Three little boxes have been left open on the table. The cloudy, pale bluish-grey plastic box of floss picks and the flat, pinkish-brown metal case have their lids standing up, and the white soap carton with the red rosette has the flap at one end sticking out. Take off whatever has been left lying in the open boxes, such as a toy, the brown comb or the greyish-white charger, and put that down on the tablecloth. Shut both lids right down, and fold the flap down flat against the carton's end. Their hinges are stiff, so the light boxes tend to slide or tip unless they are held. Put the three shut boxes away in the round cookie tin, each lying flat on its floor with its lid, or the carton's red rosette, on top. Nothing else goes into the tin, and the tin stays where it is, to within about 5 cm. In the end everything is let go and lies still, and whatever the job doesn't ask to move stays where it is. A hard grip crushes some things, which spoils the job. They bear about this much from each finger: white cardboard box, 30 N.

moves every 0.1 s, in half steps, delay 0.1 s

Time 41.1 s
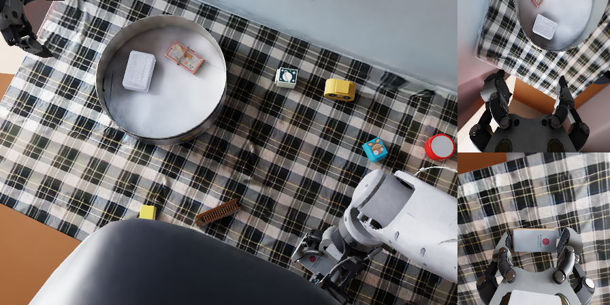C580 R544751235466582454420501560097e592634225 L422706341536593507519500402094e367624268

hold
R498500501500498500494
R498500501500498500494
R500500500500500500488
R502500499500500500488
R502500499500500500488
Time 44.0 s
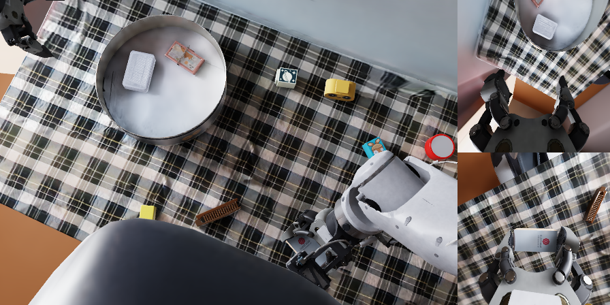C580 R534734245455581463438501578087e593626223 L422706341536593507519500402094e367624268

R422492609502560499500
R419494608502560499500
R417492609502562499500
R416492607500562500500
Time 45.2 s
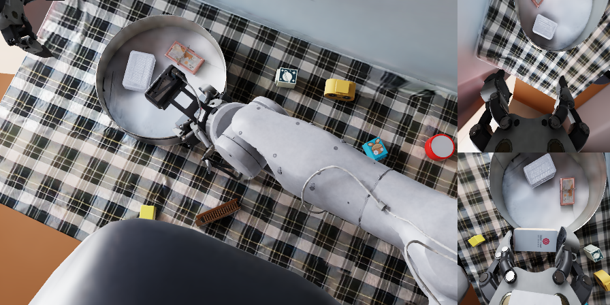C580 R482729311458582539568500574087e565642243 L422706341536593507519500402094e367624268

R429550573499542503500e382578511
R446578550499530503500e389586492
R477588523498520501500
R488576508498508501500
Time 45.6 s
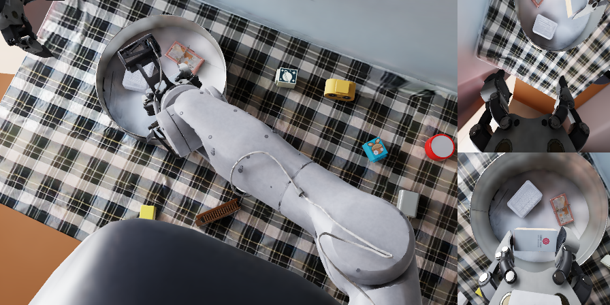C580 R470739325469581549585501552087e543655245 L422706341536593507519500402094e367624268

R502556505
R509540505
R507520506501502497514
R508508503501502497510
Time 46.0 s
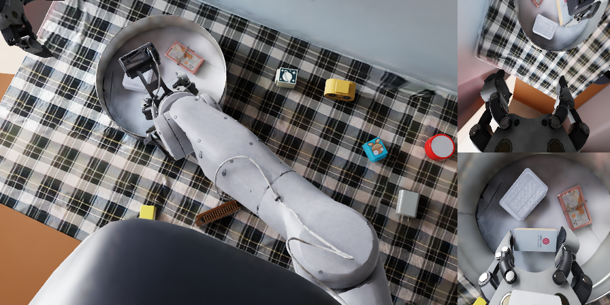C580 R468749325470582549586501551088e536661243 L422706341536593507519500402094e367624268

R506500504502500499505e502512495
R506502504e504512494
R501504497
hold
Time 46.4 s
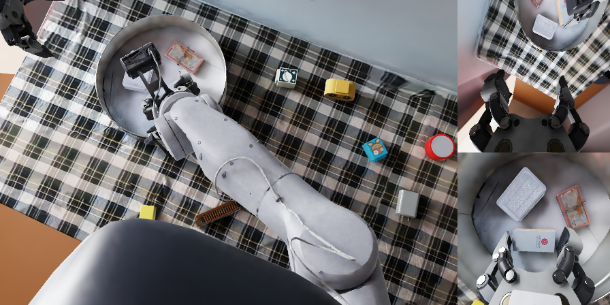C580 R469749325470581550586500551096e536662243 L422706341536593507519500402094e367624268

R503500503
hold
hold
hold
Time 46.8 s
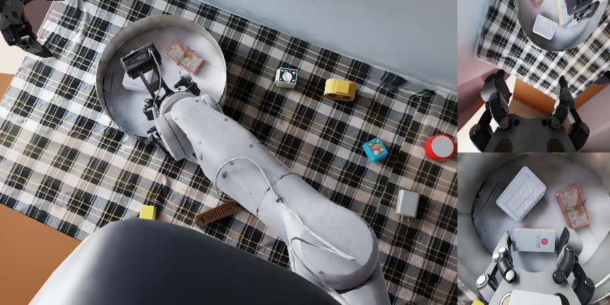C580 R469749326470581550586500551096e536662243 L422706341536593507519500402094e367624268

hold
R500480500
R500460500
R500420500
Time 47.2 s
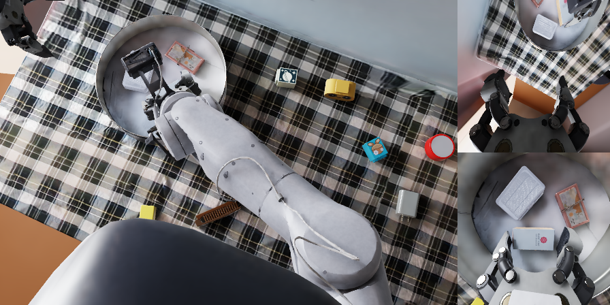C580 R470747325471582550586500550096e538661243 L422706341536593507519500402094e367624268

R505394498
R528388485500498500500
R552396468e598462494
R581426451497496499500e614478476
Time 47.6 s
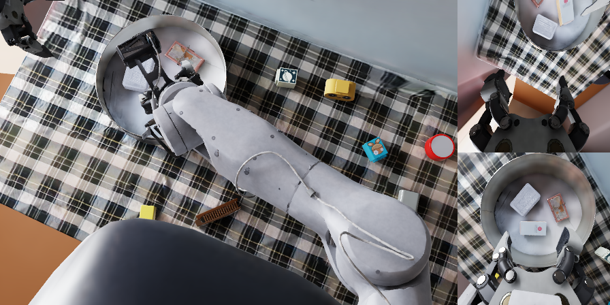C580 R473728322471582549586500551096e550652245 L422706341536593507519500402094e367624268

R595452438496496500500
R610470432497498497500
R609474430497496497500
R611478429496496495500
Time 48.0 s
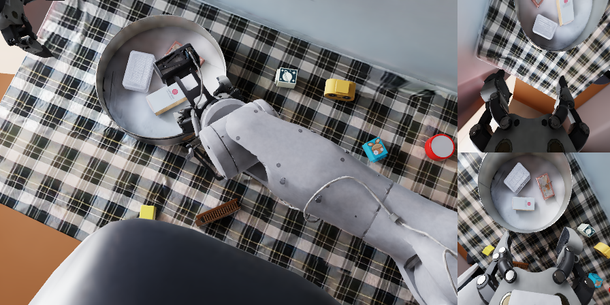C580 R492719310470584545585501553096e573648237 L422706341536593507519500402094e367624268

R609478430496498495500e597490422
R608478428496496495500e590496412
R605480427495498498500
R602480433495498498500
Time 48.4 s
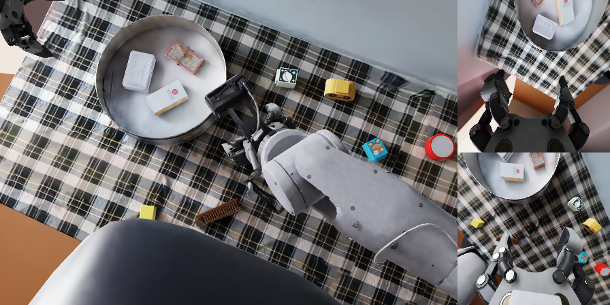C580 R513715295472587541583500556096e592645222 L422706341536593507519500402094e367624268

R596478440
R572484455497500499500
R551490467
R522494481e511504471
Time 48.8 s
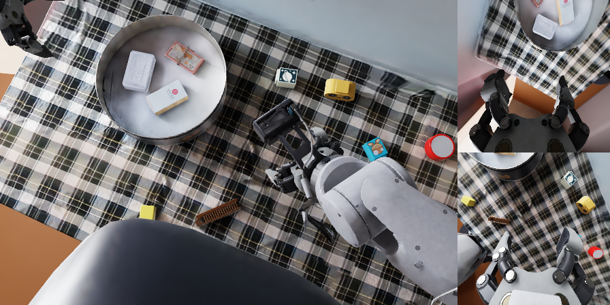C580 R530711284472588539582501557096e602641207 L422706341536593507519500402094e367624268

R508500492e502510490
R497500497
R497500497
hold
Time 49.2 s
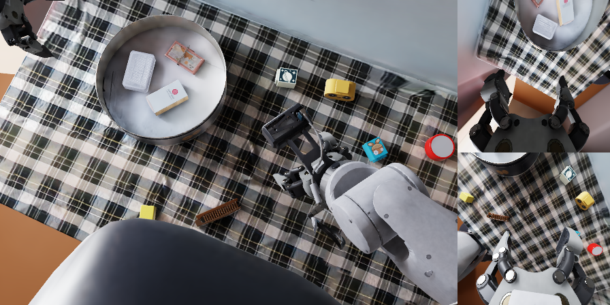C580 R532711283472588539582501557096e603641203 L422706341536593507519500402094e367624268

hold
hold
hold
hold
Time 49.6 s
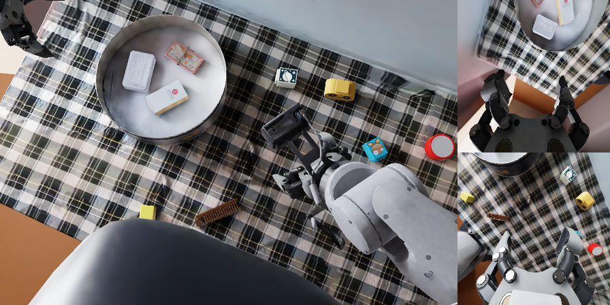C580 R532711283472588539582501557096e603641203 L422706341536593507519500402094e367624268

hold
hold
hold
hold
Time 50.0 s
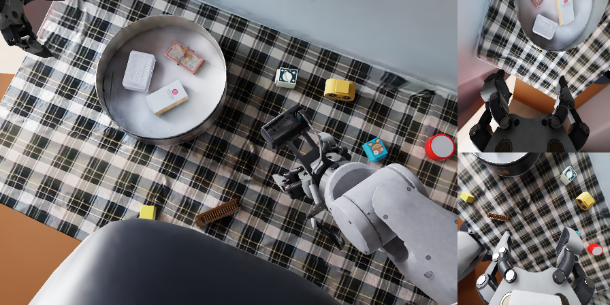C580 R532711283472588539582501557096e603641203 L422706341536593507519500402094e367624268

hold
hold
hold
hold
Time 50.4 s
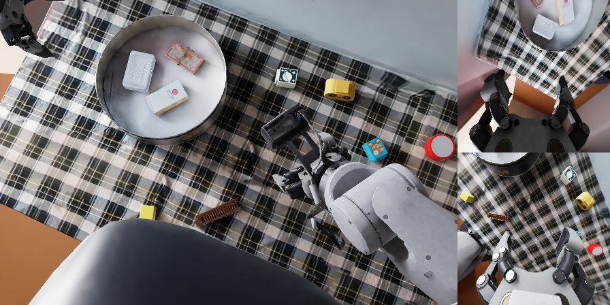C580 R532711283472588539582501557096e603641203 L422706341536593507519500402094e367624268

done
